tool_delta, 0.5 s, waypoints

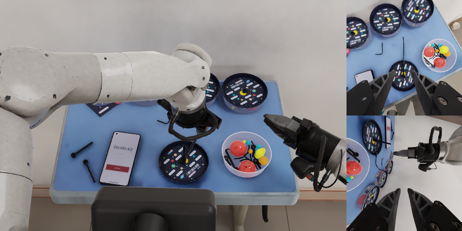R 219 807 627, -79 6 61, -20 -97 -16, 19. L 41 861 637, 11 97 22, 89 0 -46, 37. Camera 976, 0 79 62, 100 0 0

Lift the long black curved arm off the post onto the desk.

R500500500500500500501 L499498593500500500483
